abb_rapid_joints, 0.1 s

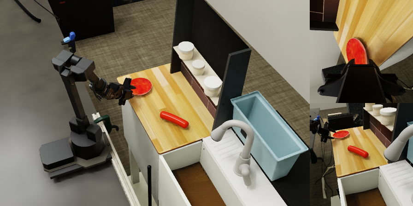R joints 38 -7 70 -1 -26 90, 210 158 35, 66 44 -61, -46 -40 -79, 26. Camera -106 -815 1030, 27 64 -72, 92 -39 0
MoveAbsJ [37.9,-6.5,70.1,-0.5,-25.6,89.5], vmax, fine, tool0;
g_MoveTo 26.1;

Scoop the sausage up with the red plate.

MoveAbsJ [39.0,-6.9,69.7,1.2,-25.6,88.8], vmax, fine, tool0;
g_MoveTo 26.4;
